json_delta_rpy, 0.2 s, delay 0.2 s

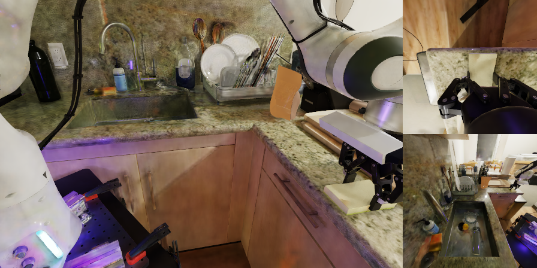R 503 -437 14, 1 -1 -100, 60 80 0, 65. Camera 25 -420 341, 64 61 -47, 69 -73 0

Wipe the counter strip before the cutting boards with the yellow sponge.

{"arm": {"position": {"x": -0.2, "y": -0.4, "z": 15.8}, "rotation": {"roll": 0.0, "pitch": 0.2, "yaw": -0.1}, "grip": 1.00}}
